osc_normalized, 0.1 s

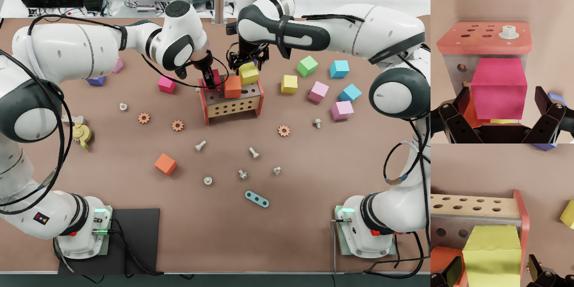R 520 -100 195, -24 -7 -97, 29 -96 0, 88. L 495 42 191, 4 -24 -97, 98 21 -1, 88. Camera -87 27 1040, 35 0 -94, 0 -100 0

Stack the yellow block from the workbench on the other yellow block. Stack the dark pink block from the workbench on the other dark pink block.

[0.000, 0.000, 0.000, 0.000, 0.000, 0.000, -1.00, 0.000, 0.000, 0.000, 0.000, 0.000, 0.000, -1.00]
